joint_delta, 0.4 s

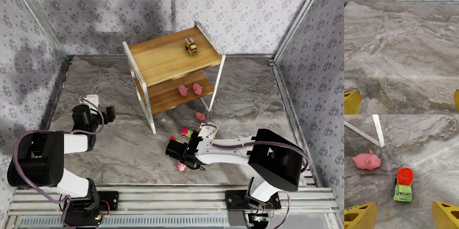R joints 64 96 48 -46 57 93, 234 -145 75, 74 -40 -54, -47 -88 1, 52. L joints 1 88 22 40 2 -1, 380 321 69, 89 2 -45, 4 -100 2, 93. Camera -112 -4 852, 50 0 -86, -1 -100 -1

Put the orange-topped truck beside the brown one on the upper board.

R446605550501493562491
